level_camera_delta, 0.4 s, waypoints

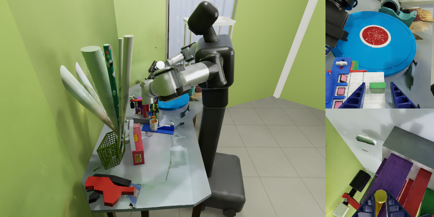R -150 760 1226, -48 61 -63, 85 50 -15, 15. L -15 662 1121, 23 50 84, 97 -16 -18, 35. Camera 886, 0 57 82, 100 0 0

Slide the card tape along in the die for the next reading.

R500500500500500500485 L500503502500500500496
